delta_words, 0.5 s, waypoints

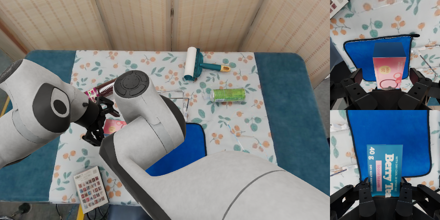R -67 667 200, 0 100 0, -16 0 -99, 42. L -175 644 212, 43 90 -8, 16 1 99, 85. Camera 853, -1 92 39, 100 1 0

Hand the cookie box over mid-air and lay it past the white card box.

R right 0 tipaway 0 close 40 L right 12 down 21 away 3 tipaway 1 tipleft 1 close 52
